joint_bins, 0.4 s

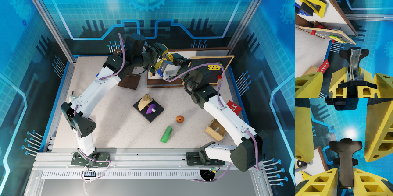R joints 25 71 62 9 -8 -66, 376 -102 396, 83 56 -2, 25 -34 91, 17. L joints -37 106 120 -40 15 -84, 374 -70 400, 50 -76 -42, 24 -35 91, 64. Camera -158 -4 961, 50 0 -87, -1 -100 -1

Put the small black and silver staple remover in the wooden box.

129 127 128 121 130 131 28 132 110 120 118 133 131 175
